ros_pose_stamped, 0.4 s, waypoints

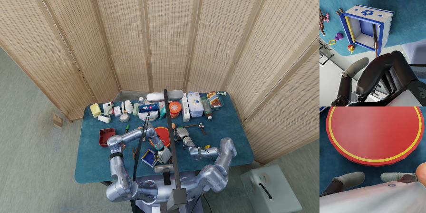R 403 -111 48, 1 64 -77, 100 -1 0, 26, tips -9 93 118, -23 121 144, -32 80 99, -43 85 79, -59 88 69. L 216 43 139, -12 64 -76, -57 -67 -48, 14, tips 12 96 114, 34 117 141, 27 81 76, 46 85 70, 60 86 57. Camera -117 35 1324, 54 -3 -84, -8 -100 -2
right_pose: {position: {x: 0.4032, y: -0.1114, z: 0.0475}, orientation: {x: -0.668, y: -0.661, z: -0.245, w: 0.239}}
right_gripper: {position: 0.0258}
right_thumb: {thumb_x: -0.0086, thumb_y: 0.0929, thumb_z: 0.1177}
right_index: {index_x: -0.0227, index_y: 0.1211, index_z: 0.1443}
right_middle: {middle_x: -0.0318, middle_y: 0.0797, middle_z: 0.0994}
right_ring: {ring_x: -0.0430, ring_y: 0.0848, ring_z: 0.0786}
right_little: {little_x: -0.0593, little_y: 0.0879, little_z: 0.0686}
left_pose: {position: {x: 0.2160, y: 0.0430, z: 0.1390}, orientation: {x: -0.900, y: 0.262, z: 0.157, w: 0.312}}
left_gripper: {position: 0.0144}
left_thumb: {thumb_x: 0.0121, thumb_y: 0.0958, thumb_z: 0.1144}
left_index: {index_x: 0.0341, index_y: 0.1170, index_z: 0.1414}
left_middle: {middle_x: 0.0272, middle_y: 0.0810, middle_z: 0.0758}
left_ring: {ring_x: 0.0457, ring_y: 0.0853, ring_z: 0.0700}
left_little: {little_x: 0.0603, little_y: 0.0857, little_z: 0.0574}

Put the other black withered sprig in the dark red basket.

right_pose: {position: {x: 0.4036, y: -0.1118, z: 0.0477}, orientation: {x: -0.668, y: -0.663, z: -0.242, w: 0.237}}
right_gripper: {position: 0.0251}
right_thumb: {thumb_x: -0.0087, thumb_y: 0.0924, thumb_z: 0.1185}
right_index: {index_x: -0.0227, index_y: 0.1217, index_z: 0.1445}
left_pose: {position: {x: 0.2129, y: 0.0524, z: 0.1123}, orientation: {x: -0.899, y: 0.263, z: 0.157, w: 0.312}}
left_gripper: {position: 0.0200}
left_thumb: {thumb_x: 0.0120, thumb_y: 0.0960, thumb_z: 0.1140}
left_index: {index_x: 0.0340, index_y: 0.1164, index_z: 0.1411}
